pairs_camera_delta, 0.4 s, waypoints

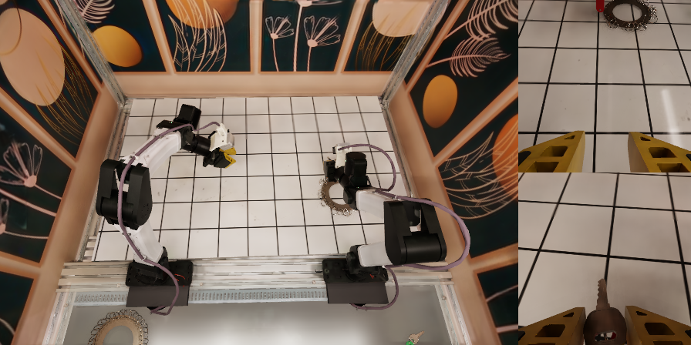R 262 -36 1021, -14 -43 89, 99 -12 10, 23. L -87 -51 930, 81 27 51, 2 87 -49, 25. Camera 957, 2 -48 -88

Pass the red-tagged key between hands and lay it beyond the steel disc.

R: position x=+40 y=-23 z=+30 rotation rx=+3.2 ry=+11.4 rz=+18.3 grip=-23 | L: grip=+1
